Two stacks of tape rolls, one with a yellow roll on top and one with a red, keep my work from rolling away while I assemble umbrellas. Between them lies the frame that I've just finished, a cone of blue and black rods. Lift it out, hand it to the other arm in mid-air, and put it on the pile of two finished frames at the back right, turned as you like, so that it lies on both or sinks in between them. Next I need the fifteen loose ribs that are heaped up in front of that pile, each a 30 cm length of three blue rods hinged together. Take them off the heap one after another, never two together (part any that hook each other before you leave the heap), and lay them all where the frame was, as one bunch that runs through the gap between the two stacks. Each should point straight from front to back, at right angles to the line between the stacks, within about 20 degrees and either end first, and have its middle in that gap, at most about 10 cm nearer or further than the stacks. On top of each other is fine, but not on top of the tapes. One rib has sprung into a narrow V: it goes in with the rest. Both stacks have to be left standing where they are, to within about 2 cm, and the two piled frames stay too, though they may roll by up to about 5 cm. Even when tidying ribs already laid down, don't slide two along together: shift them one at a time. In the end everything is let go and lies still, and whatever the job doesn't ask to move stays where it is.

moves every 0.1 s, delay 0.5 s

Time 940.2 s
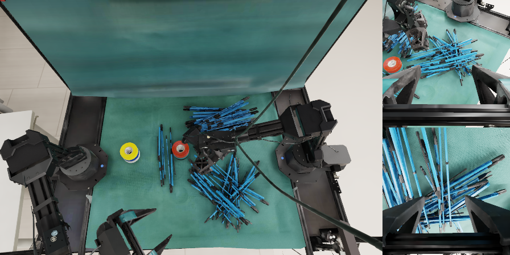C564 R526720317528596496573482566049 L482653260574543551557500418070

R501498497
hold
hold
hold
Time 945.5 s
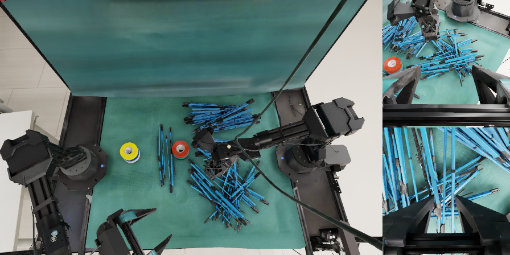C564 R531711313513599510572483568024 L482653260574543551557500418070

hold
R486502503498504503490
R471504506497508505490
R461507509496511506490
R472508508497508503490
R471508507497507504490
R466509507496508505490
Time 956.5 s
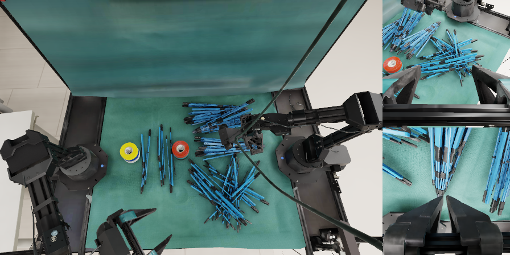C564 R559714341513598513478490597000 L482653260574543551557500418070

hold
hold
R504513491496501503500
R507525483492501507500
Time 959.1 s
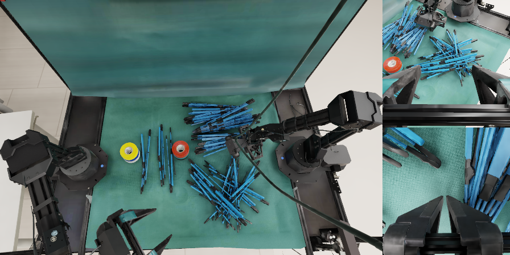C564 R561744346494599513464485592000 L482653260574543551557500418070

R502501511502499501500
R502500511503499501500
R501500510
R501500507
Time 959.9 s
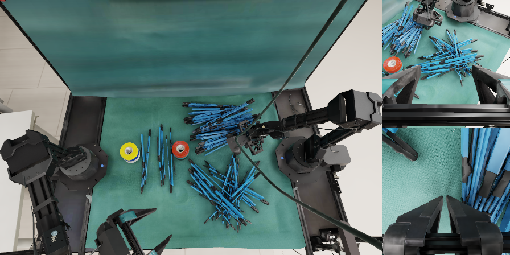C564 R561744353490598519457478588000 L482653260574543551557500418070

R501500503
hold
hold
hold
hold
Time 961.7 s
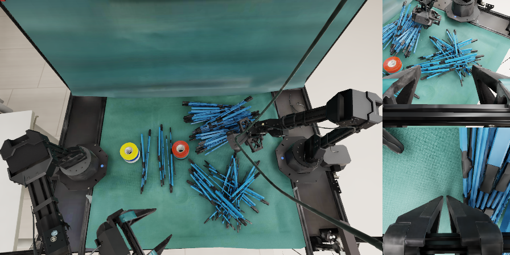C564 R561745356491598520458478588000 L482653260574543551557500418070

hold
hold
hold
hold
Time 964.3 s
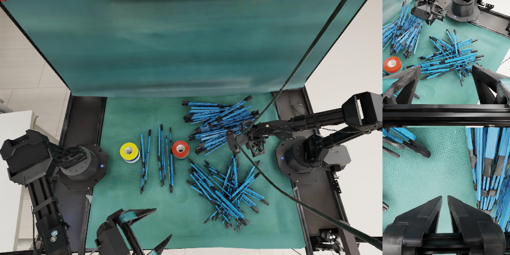C564 R561731343497599516472484595003 L482653260574543551557500418070

R491487459490518497500
R490487459490518498506
R490487460490518498505
R490487460490518498506
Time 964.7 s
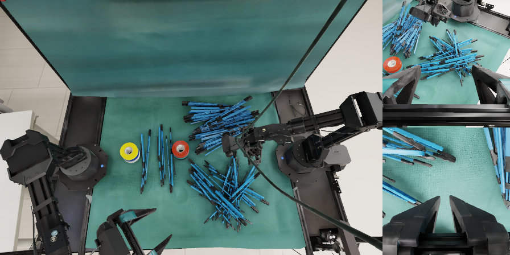C564 R558727331505600506494494600009 L482653260574543551557500418070

R490487459490518499500
R490487459490518500505
R491487459490518501500
R490487460490518501500
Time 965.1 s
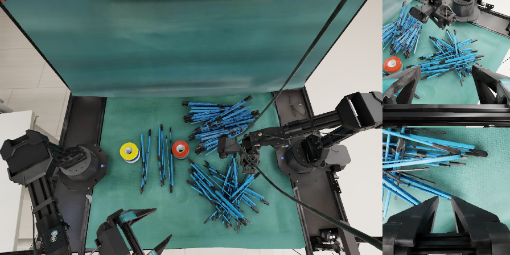C564 R555722317508599493519505598014 L482653260574543551557500418070

R490486460490518502500
R493490473493510502500
R494491476494509503506
R493490477494510503506
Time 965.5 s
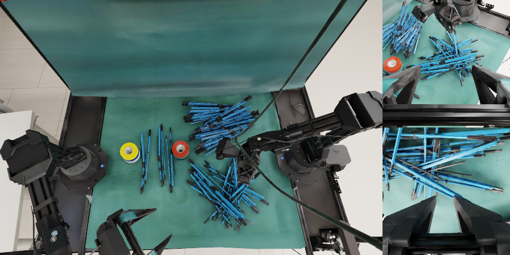C564 R552717302505598479546517587020 L482653260574543551557500418070

R493488475494511503500
R495491482496506503500
R496492485497504503500
R496493486497505503500
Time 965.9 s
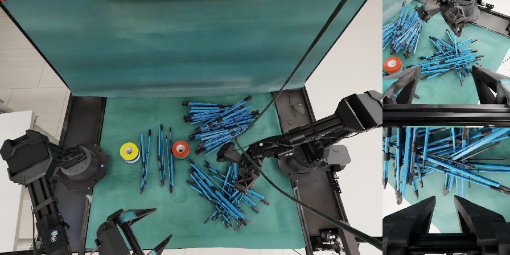C564 R550715293501596471559523578023 L482653260574543551557500418070

R496492486497505503500
R497492487497504503500
R497493489498503502500
R497493489498503502500
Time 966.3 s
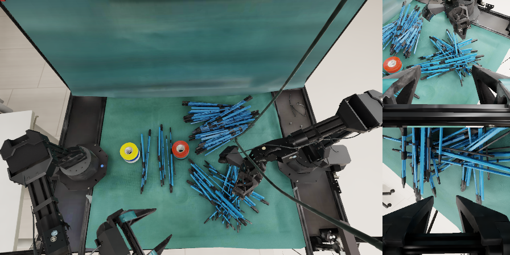C564 R549713287496594467567527569025 L482653260574543551557500418070

R497493489498503503500
R498494489498502503500
R499494492498501502500
R500496496
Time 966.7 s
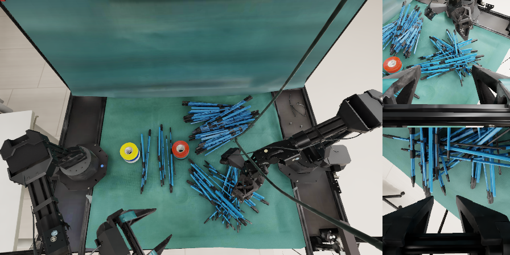C564 R548712283492593465571530563025 L482653260574543551557500418070

R500496497
R500497498
R500497498
R500497498
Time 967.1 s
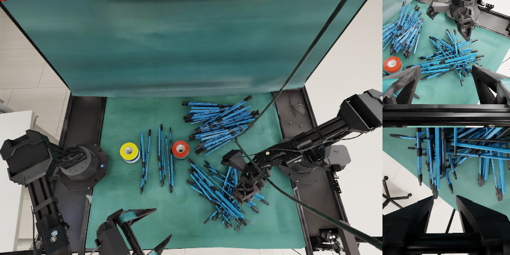C564 R547711280489593464574532560025 L482653260574543551557500418070

R500497498
R500498499
hold
hold
hold
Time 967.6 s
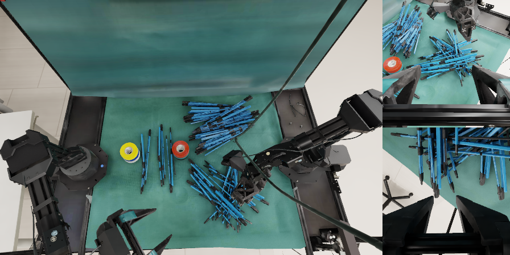C564 R547711280489592463574532559025 L482653260574543551557500418070

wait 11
R496513493
R493523486
R494528483499500500500
R498521489
R501521493
R502522495
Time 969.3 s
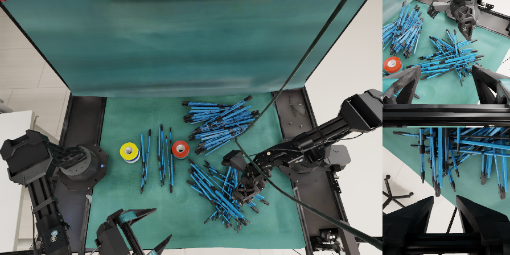C564 R546711279488592463573534560025 L482653260574543551557500418070

R504523495
R504520496
R504518498
R505516498
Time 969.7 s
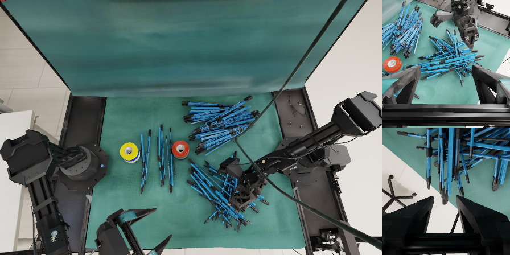C564 R543717274486591461572536559025 L482653260574543551557500418070

R505515499
R505515499
R505515499
R505513499
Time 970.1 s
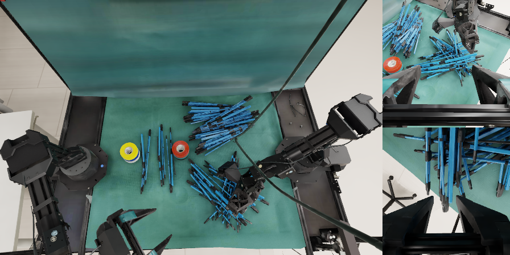C564 R542721272486591461572536559025 L482653260574543551557500418070

R506511501
R506508502
R506507502
R507507502
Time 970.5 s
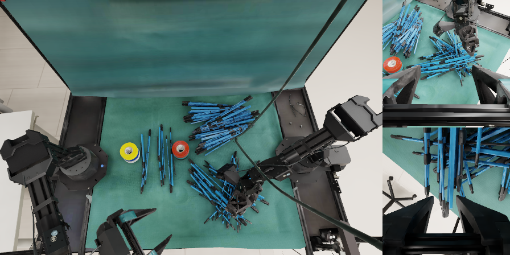C564 R542724271486591461572536559025 L482653260574543551557500418070

R507507502
R504505502
R503504501
R502502501
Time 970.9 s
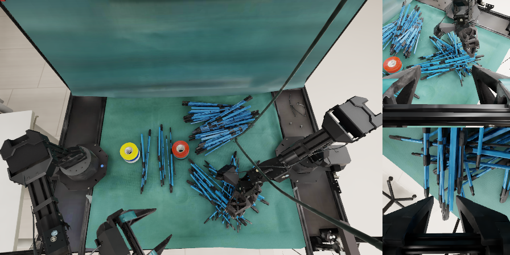C564 R542725271486591461572536559025 L482653260574543551557500418070

hold
hold
hold
hold
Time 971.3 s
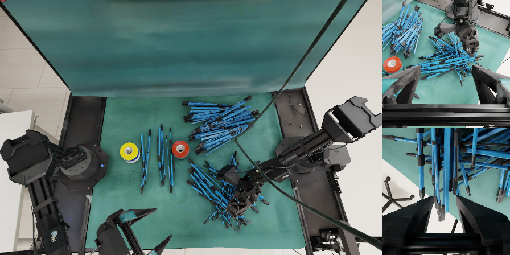C564 R543727271488592462573534559025 L482653260574543551557500418070

hold
R500500500500500500474
R500500500500500500475
R500500500500500500488
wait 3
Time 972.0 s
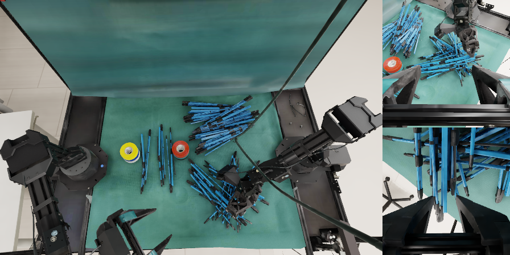C564 R544727272488592462573534559012 L482653260574543551557500418070

R500489500
R500478499
R498469499504500505497
R495465499507499509497
R495464498510498513497
R495465499512499514497
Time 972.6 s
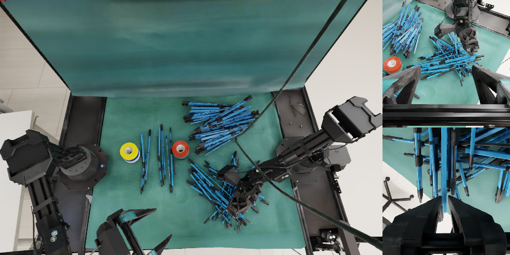C564 R544727272489592463573533560004 L482653260574543551557500418070

R494474498508499511497
R495484498503499507497
R494491500500500503497
R494492500
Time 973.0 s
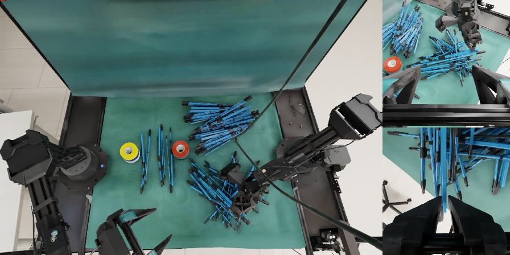C564 R545718272484594470571532562004 L482653260574543551557500418070

R494491499
R494491499
R496494500
R497496500
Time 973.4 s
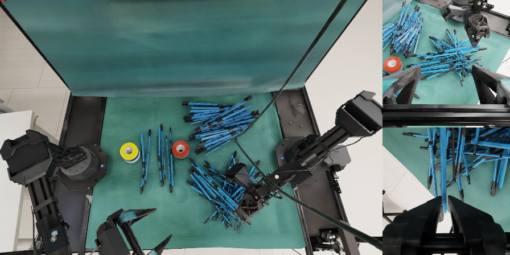C564 R545714272477594476568533566004 L482653260574543551557500418070

R498498501
R499499501
hold
hold
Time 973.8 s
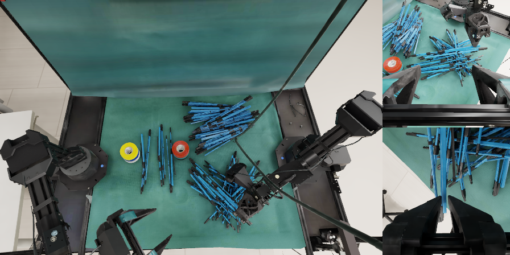C564 R544713271476594476567534566004 L482653260574543551557500418070

hold
R487503507501504500497
R474506514501507500497
R465510520501509499497
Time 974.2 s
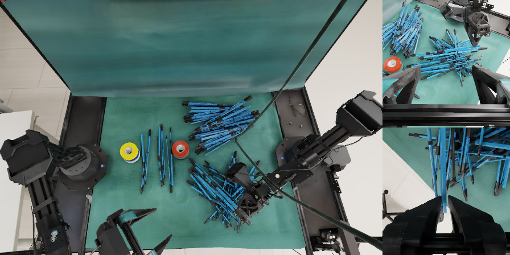C564 R544712272476594475567535565004 L482653260574543551557500418070

R463511520501510499497
R463511519502509499497
R464511519502509498497
R464511519501509498497
R464511521501510498497
R464511520501510498497
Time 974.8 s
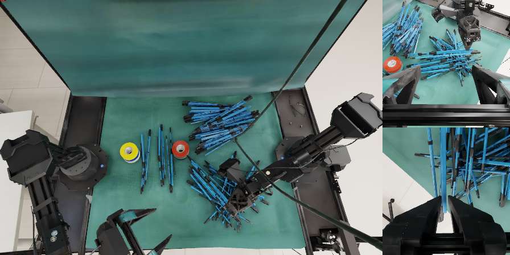C564 R533713277473594479574534558004 L482653260574543551557500418070

R464511519501510498497
R465511520501509498497
R464510520501509499497
R464509520501510499497
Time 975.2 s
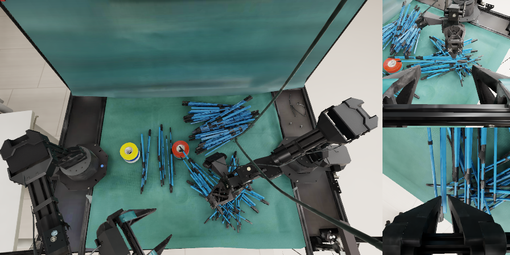C564 R520716283472595483580533550004 L482653260574543551557500418070

R464509520501510499497
R465509520501509499497
R465509519501509498497
R464508520501510498497
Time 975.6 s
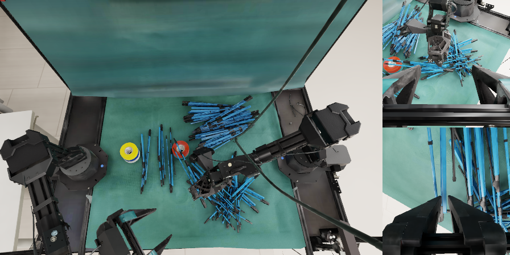C564 R506720290472595488586531540004 L482653260574543551557500418070

R465509520501510499497
R464508520500509499497
R464508519500509499497
R464507520500509499497
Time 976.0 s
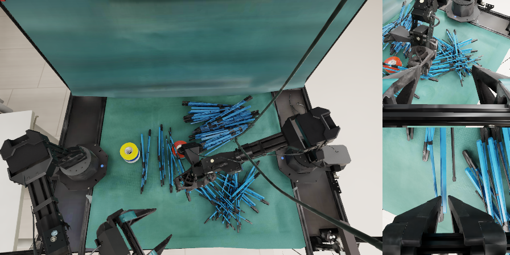C564 R493723296472596492591529530004 L482653260574543551557500418070

R465509520501509499497
R466509519501509499497
R469509517501509499497
R478505512500506500497
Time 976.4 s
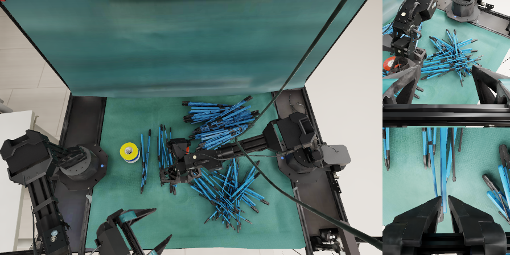C564 R480726303473596496594527519004 L482653260574543551557500418070

R486508507500503500497
R490511504
R493512503500502500497
R495510502
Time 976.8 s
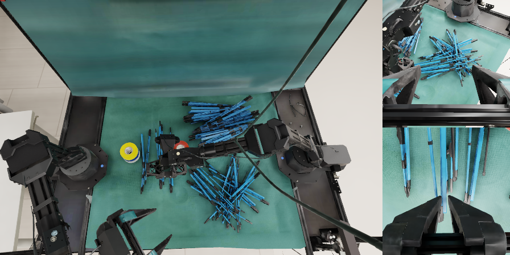C564 R467731309475597499596525508004 L482653260574543551557500418070

R495506502
R495504502
R495503502500501501497
R496503502
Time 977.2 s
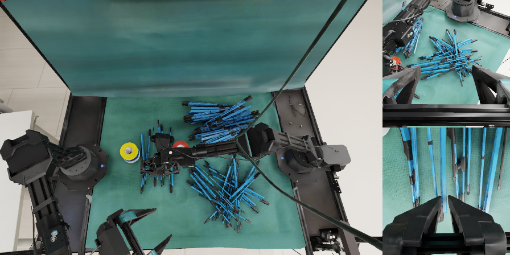C564 R464736311476597500597524505004 L482653260574543551557500418070

R496503502501502501497
R496501502
R497499500
R498497499
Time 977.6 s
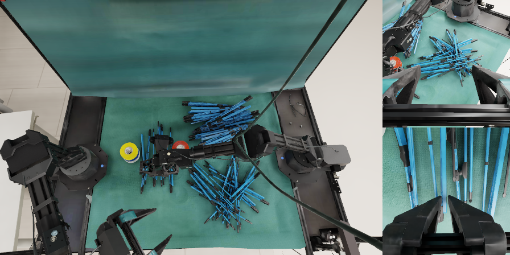C564 R462739312476597500597524504004 L482653260574543551557500418070

R498496499
R499495499
R499495499
R499495499
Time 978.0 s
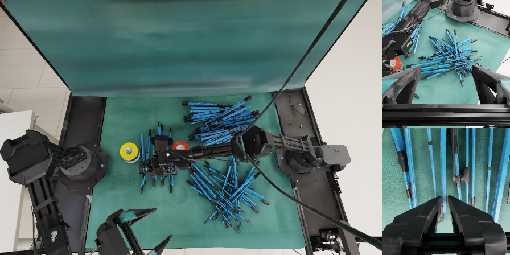C564 R461742312476597501597524502004 L482653260574543551557500418070

R499495500
R499495500
R499495500
R499495499
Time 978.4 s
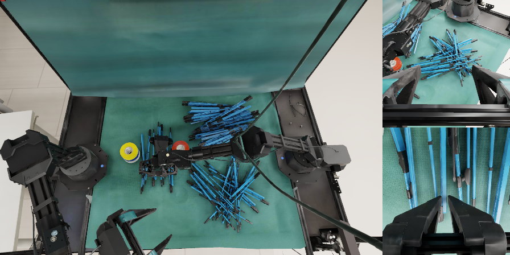C564 R461742312476597502597524502004 L482653260574543551557500418070

R499495499
R500497499
R499497500
R499497500
R499497500
R499497500
R499497500
R500498500
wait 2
R501502500
R502503500
R501502500
R502503500
R501502500
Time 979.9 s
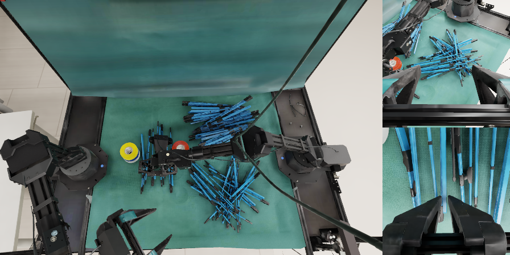C564 R461740312475597501597525502004 L482653260574543551557500418070

R501502500500500499514
R501501500500500500514
R500501500500500500510
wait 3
R514482499499497500500
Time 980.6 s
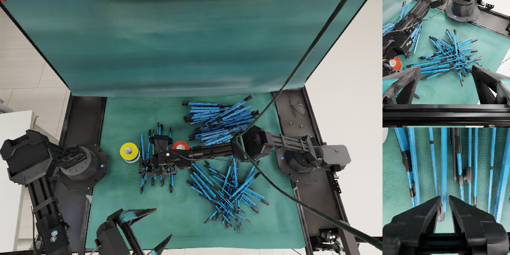C564 R461741312475597502597525502016 L482653260574543551557500418070

R528463497498493501500
R536462495496490502507
R539476495496488502507
R541490496496488501500
R531496497496492500500
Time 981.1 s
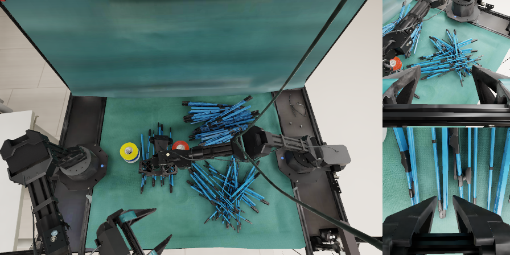C564 R463740312476597501597524503016 L482653260574543551557500418070

R531498498496492500500
R536499496496489499500
R541498495496487499500
R531499496496491500500
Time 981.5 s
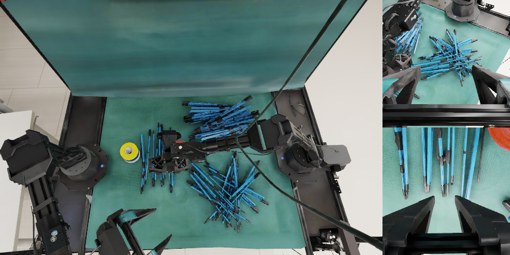C564 R477728311473596493595528516023 L482653260574543551557500418070

R531500496496492499508
R536501496496490498508
R541500496495488498505
R532502496496491499500
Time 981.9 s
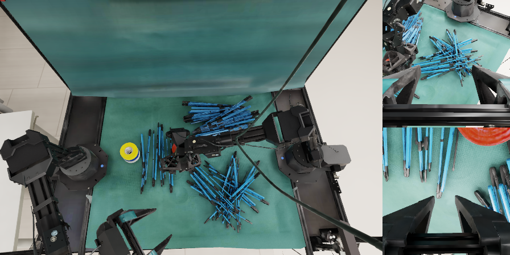C564 R487725310474596486592529527023 L482653260574543551557500418070

R532502497496492498505
R537503496496490498505
R540502495495488497500
R532504496496491497500
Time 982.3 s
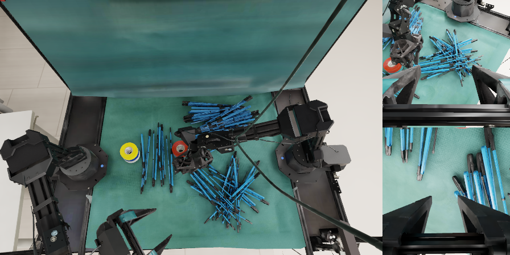C564 R499723309476595478588530537030 L482653260574543551557500418070

R528505496496493497505
R526505496497493497505
R524506497497494496500
R520506497497495496500
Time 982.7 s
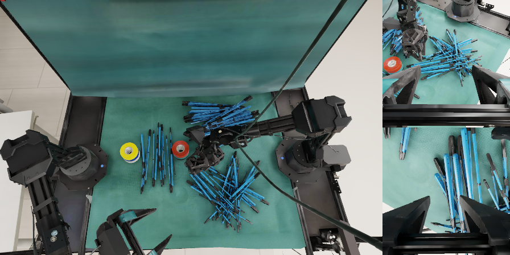C564 R511720309479594472582533547035 L482653260574543551557500418070

R517507497498496497500
R514507498498497497500
R513508498498497497500
R512508498498497497500
